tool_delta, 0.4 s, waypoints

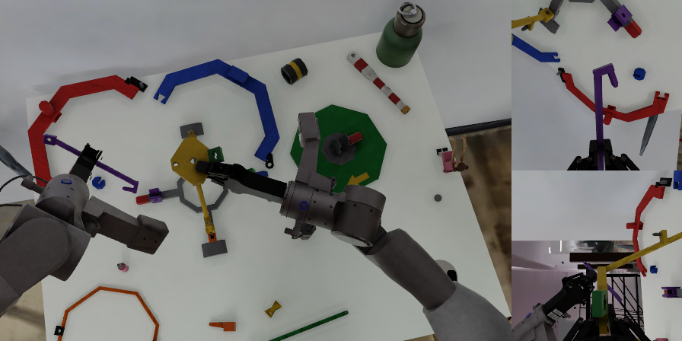R -85 797 264, -95 0 30, 0 100 0, 10. L -271 788 278, -14 77 62, -55 46 -69, 7. Camera 960, 0 95 31, 100 0 0

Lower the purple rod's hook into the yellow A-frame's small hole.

R500500500500500500490 L510482493519489448493
